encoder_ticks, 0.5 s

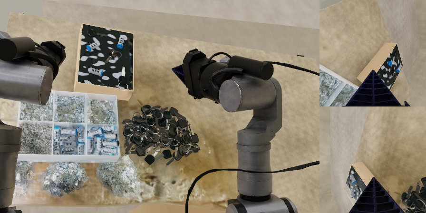R joints -48 -13 -4 -82 -20 77 -17, 600 -150 94, 64 18 -75, -65 -39 -65, 0. L joints -43 15 8 -84 26 78 26, 585 162 86, 62 -26 -74, 60 -45 66, 0. Camera 125 212 870, 40 -34 -85, -7 -94 34
1499,1899,1998,1120,1815,2925,1854,0,1554,2222,2138,1093,2348,2934,2349,0

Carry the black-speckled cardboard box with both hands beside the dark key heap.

1450,1911,2030,1224,1792,2868,2028,0,1475,2224,2158,1268,2390,2859,2260,0
